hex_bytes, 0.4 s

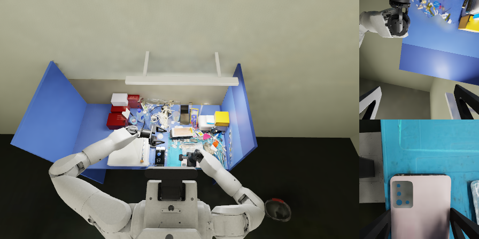R 76 1384 373, -34 94 0, 4 2 100, 71. L -93 1114 474, 99 11 -11, 9 17 98, 89. Camera 1404, 1 88 48, 100 -1 0

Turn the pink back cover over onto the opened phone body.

7FF7FB8037F57F680612680080080080080080000E
